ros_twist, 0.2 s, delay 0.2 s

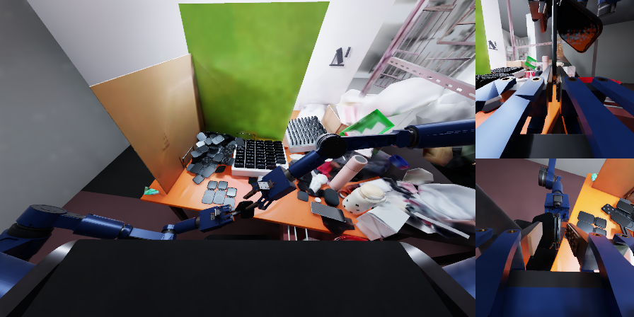R 244 -40 200, -14 67 -73, 98 20 -1, 37. L 246 -16 121, 18 -96 23, -98 -19 0, 3. Base. Camera 21 -1 682, 68 1 -73, 1 -100 0

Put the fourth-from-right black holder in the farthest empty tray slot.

right_twist: {linear: {x: 0.015, y: 0.002, z: -0.001}, angular: {x: 0.00, y: 0.02, z: -0.05}}
right_gripper: {position: 0.000}
left_twist: {linear: {x: -0.003, y: -0.001, z: 0.000}, angular: {x: 0.00, y: -0.02, z: 0.00}}
left_gripper: {position: 0.000}
cmd_vel: {linear: {x: 0.000, y: 0.000}, angular: {z: 0.00}}
